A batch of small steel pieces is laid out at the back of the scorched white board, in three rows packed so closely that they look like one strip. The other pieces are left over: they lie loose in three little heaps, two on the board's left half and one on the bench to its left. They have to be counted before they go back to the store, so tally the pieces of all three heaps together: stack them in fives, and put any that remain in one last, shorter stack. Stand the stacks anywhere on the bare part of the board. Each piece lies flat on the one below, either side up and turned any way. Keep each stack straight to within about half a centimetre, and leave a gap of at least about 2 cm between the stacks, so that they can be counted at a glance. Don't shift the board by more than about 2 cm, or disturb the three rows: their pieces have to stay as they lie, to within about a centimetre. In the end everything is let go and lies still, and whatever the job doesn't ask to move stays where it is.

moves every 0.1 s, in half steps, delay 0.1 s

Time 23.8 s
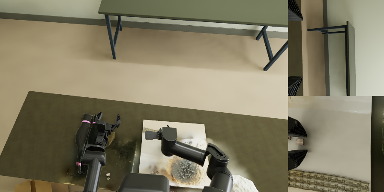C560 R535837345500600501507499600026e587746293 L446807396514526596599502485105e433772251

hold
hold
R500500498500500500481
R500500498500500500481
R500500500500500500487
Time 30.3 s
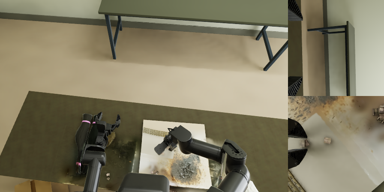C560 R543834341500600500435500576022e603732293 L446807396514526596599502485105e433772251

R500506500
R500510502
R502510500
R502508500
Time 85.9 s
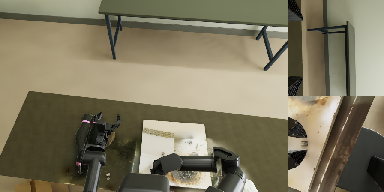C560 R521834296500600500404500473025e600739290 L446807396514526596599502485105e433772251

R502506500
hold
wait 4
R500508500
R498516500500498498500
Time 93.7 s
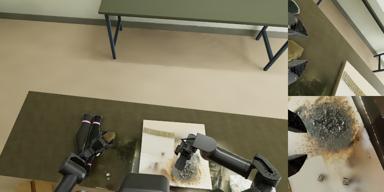C560 R561813323501600500412500547046e623721272 L446811353543561566561534429047e392750232

L502512437490524519489
L500508456494516513492
L500510452494518513487
L498512436491524521489
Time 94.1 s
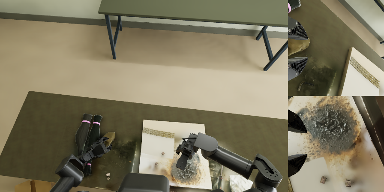C560 R562812323501600500412500547046e624720272 L446813342544570556546537419034e385743232

L500508456494516515492
L502510453494518513500
L502518435490526519500
L502512453492518513500
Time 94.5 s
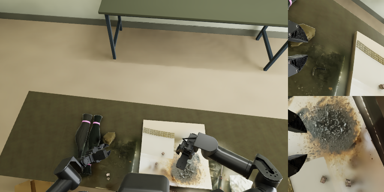C560 R562812323501600500412500547046e624720272 L446815332542578546528537411026e380736233

L504514451492516513500
L500518436490524519500
L504514451492518513500
L502516453492518515500
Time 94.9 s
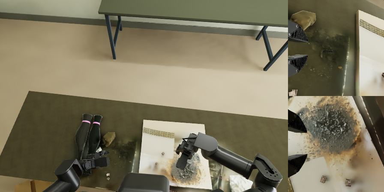C560 R562812323501600500412500547046e624720272 L446818322539585536513534407026e376729235

L500522439490524519500
L503514457494516513500
L502518455494516513500
L501524443492524519500
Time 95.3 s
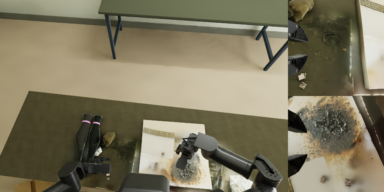C560 R562812323501600500412500547046e624720272 L445822312533590527496530405026e375726238

L503516457494518513500
L503520459492518513500
L498530452490522519500
L505524461493516511500
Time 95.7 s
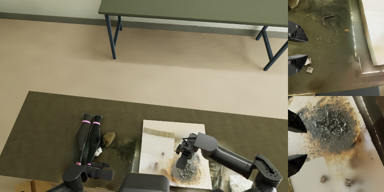C560 R562812323501600500412500547046e624720272 L445826304526595518480524405026e375726240

L504524471493514511500
L497528474494518517500
L504528471494518513500
L504516485497510506500
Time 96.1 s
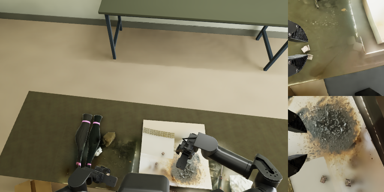C560 R562812323501600500412500547046e624720272 L445831297518598511466517407026e377731240

L501514492495510509500
L499518492493514511500
L503518494495514511500
L499516494497510510500
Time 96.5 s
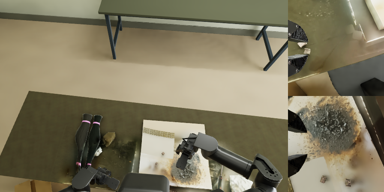C560 R562812323501600500412500547046e624720272 L445835295510599506456510411026e379736241

L503510496499506504500
L502510498497510506500
L498512500494514513500
L500514500494516513500
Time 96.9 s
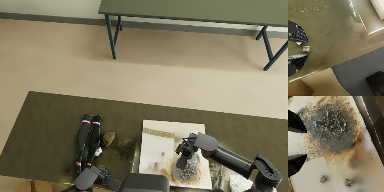C560 R562812323501600500412500547046e624720272 L444837293504600502449504414026e381739242

L502510502497512508500
L502506502499506504500
hold
hold
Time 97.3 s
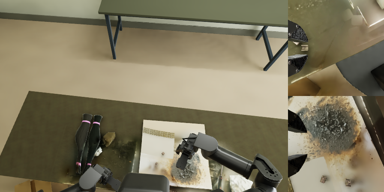C560 R562812323501600500412500547046e624720272 L445839294500600500444500417026e383742244

hold
hold
L504504498
L507506495
L511508493
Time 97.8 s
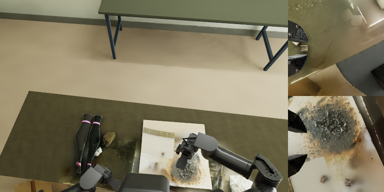C560 R562812323501600500412500547046e624720272 L445839294500600500444500417026e384743244

L511508493
L509508493
L503512496
L500514498
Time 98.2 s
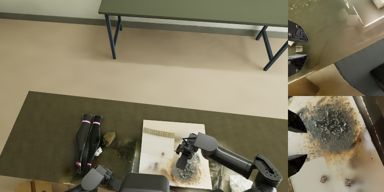C560 R562812323501600500412500547046e624720272 L447840292500600500444500417026e385745243

L500512498
L502508500
L502506500
L500506502
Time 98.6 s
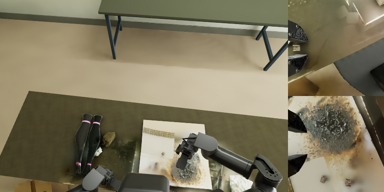C560 R562812323501600500412500547046e624720272 L447843292500600500444500417026e386745243

L500506502
L500500500
L500500500
L500498500
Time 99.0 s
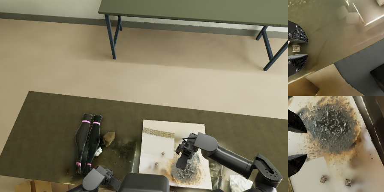C560 R562812323501600500412500547046e624720272 L447843292500600500444500417025e386746243

L500496498
hold
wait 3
L498500498500500500482
L500500500500500500482
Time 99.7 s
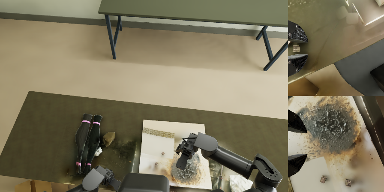C560 R562812323501600500412500547046e624720272 L447843292500600500444500417023e386745243

L500500500500500500487
hold
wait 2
L500486502500502500504
L500472502500502500490
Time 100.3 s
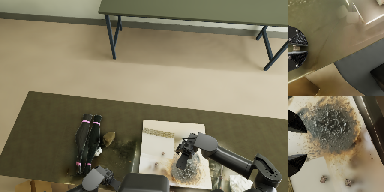C560 R562812323501600500412500547046e624720272 L447842292500600500444500417011e386745243

L527458507500510500490
L556450511500518500504
L577464516502520498500
L577482518502518498500
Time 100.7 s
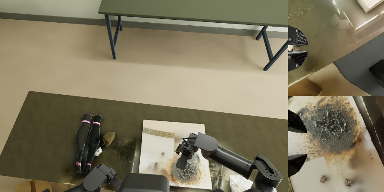C560 R562812323501600500412500547046e624720272 L456833294499600500436500423011e389748246

L562494514500514498490
L560498514500514500490
L567500516500516500504
L564500514502514498500
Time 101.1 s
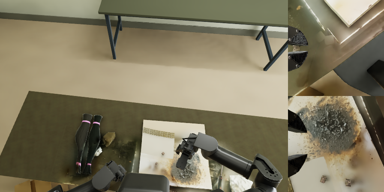C560 R562812323501600500412500547046e624720272 L470832296500600499428500431011e397756251

L560502514502514500500
L566502514500516502490
L562500514500514500490
L562500514500514500504e544516545
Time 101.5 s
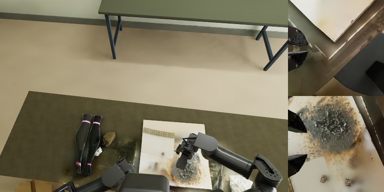C560 R562812323501600500412500547046e624720272 L482832298501600500421500438011e407762257

L564502514500514502500e547514550
L562500514502514500500
L550502512500514500490
L542504511500516502490
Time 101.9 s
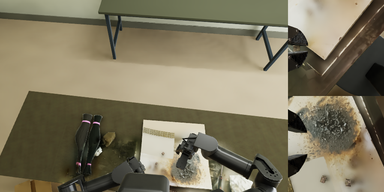C560 R562812323501600500412500547046e624720272 L494833300500600500416500446011e416765264

L537504509500514502504
L519502506500508500500
L515504504500508500500e506492528
L517506506500510500490e506490533
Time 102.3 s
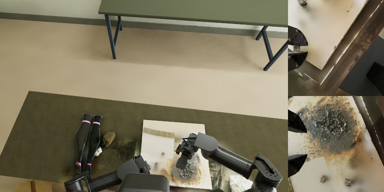C560 R562812323501600500412500547046e624720272 L500833301500600500412500452011e420765268

L515504508502510502490
L515504506502510502504
L510504503500508500500
L504508503
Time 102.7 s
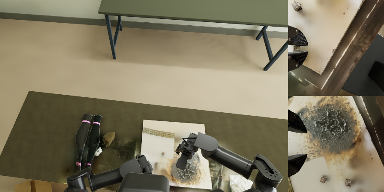C560 R562812323501600500412500547046e624720272 L503834302500600500409500458011e422764272

L502512504500500500490
L504514501e504494516
L504510499500500500504e501492520
L498504502
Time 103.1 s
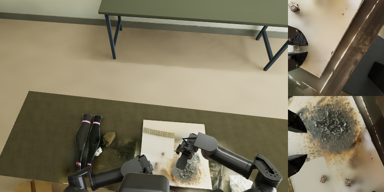C560 R562812323501600500412500547046e624720272 L504836302501600500409501458011e423764273

L496502502
L498502502500500502490
hold
L498500502500500500504
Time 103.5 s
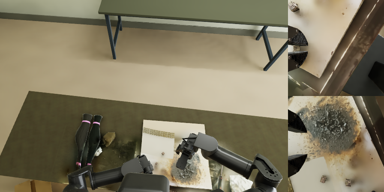C560 R562812323501600500412500547046e624720272 L504836302500600500409500458011e422763274

hold
hold
L500500502500500500490
hold
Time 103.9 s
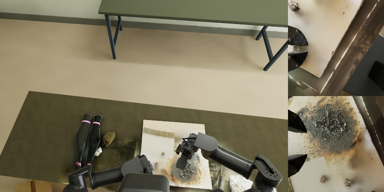C560 R562812323501600500412500547046e624720272 L503836303500600500409500458011e422763275

L500500500500500500504
hold
L500500500500500500514
L500500500500500500513
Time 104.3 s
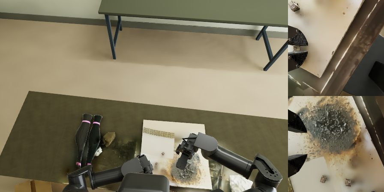C560 R562812323501600500412500547046e624720272 L503836303500600500409500458012e422763275

L500500500500500500510
hold
hold
hold
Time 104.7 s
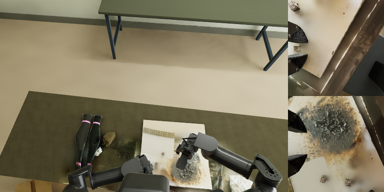C560 R562812323501600500412500547046e624720272 L503836303500600500409500458023e422763275

hold
L500486500
L498472498500502502500
L468474500
L440484502502502500500
L437490500e438472502
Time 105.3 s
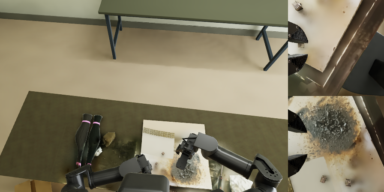C560 R562812323501600500412500547046e624720272 L497832303499600501409499459023e417761275

L443494493500502498500e442470501
L435496496500504500500
L427498497
L431496499500504500500
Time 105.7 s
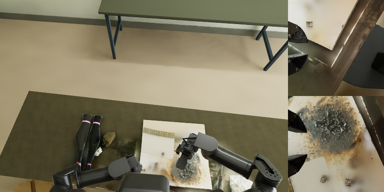C560 R562812323501600500412500547046e624720272 L485831302499600500408499461023e404754273

L429498497
L429500497
L429500495500502500500
L427498493
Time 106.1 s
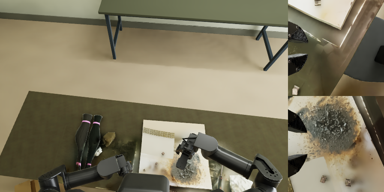C560 R562812323501600500412500547046e624720272 L470831301500600500407500463023e393746270

L429498493500502502500
L431502495500504500500
L429504493
L433504495
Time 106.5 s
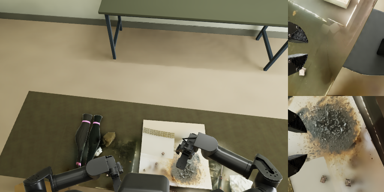C560 R562812323501600500412500547046e624720272 L458831301500600501406501465023e385739266

L447508495500502502500
L457512495500504502500
L459514495
L475510497
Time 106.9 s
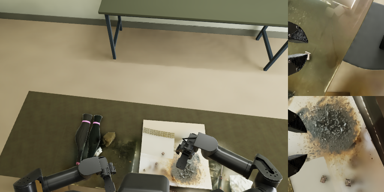C560 R562812323501600500412500547046e624720272 L448833300500600501406500467023e380732263

L485514496498502500500
L489518495
L485518496
L487516496500502500500
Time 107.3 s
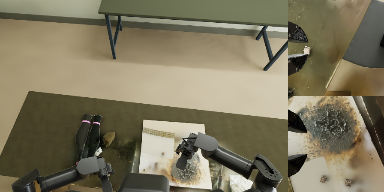C560 R562812323501600500412500547046e624720272 L445836300500600501405501467023e379731262

L491510495
L493510495
L496514497
L498518496
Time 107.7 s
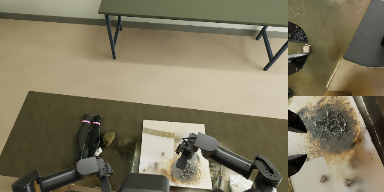C560 R562812323501600500412500547046e624720272 L443837300500600501405501468023e379731262

L501514494
L499508494
L499504496
hold
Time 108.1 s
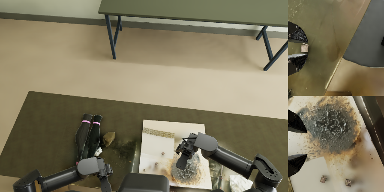C560 R562812323501600500412500547046e624720272 L443839300500600501405501468023e380732262

L501502496
L501502496
hold
hold
hold
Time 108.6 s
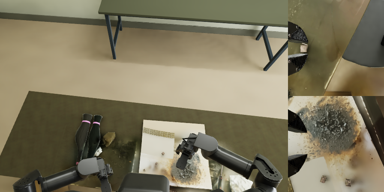C560 R562812323501600500412500547046e624720272 L443840300500600501405500468023e380732262

hold
L498500498
L498500498498498502500
L498504498
L502510500
L500510500
L500506498
